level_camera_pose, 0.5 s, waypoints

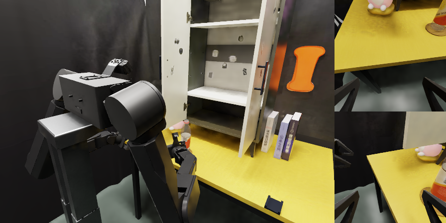R 8 536 907, -43 14 89, 90 0 43, 99. L -228 572 1014, 63 50 60, 69 1 -73, 99. Base. Camera 663, 0 34 94, 100 0 0
R502634477457514589590500543099 L443643503563550560569501427099 B500500500

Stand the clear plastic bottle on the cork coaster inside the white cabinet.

R502634477458514589590500543099 L443643504562551560569500428099 B523488494
